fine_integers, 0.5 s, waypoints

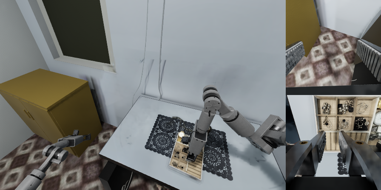R 354 -216 106, 1 0 -100, 90 -43 1, 23. L 596 424 -67, 74 -3 -68, -1 -100 3, 81. Base. Camera 55 1 683, 81 0 -59, 0 -100 -1
35363,-21607,10575,26498,16718,107,2279,59622,42390,-6684,28486,40,12523,8060,0,0,0

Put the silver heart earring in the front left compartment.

done
